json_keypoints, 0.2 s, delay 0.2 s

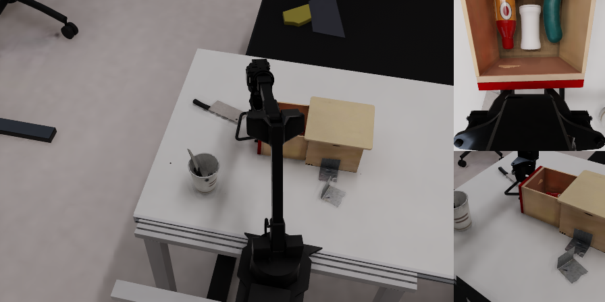R 381 111 89, -1 1 -100, -100 -1 1, 36. Camera -529 -17 1118, 60 13 -79, 21 -98 -1
{"arm": {"points": [382.3, 110.3, 209.2, 408.5, 111.6, 88.9, 352.6, 110.9, 89.7]}}

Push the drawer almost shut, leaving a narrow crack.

{"arm": {"points": [382.0, 61.0, 211.4, 409.8, 62.0, 91.5, 354.8, 61.8, 91.3]}}
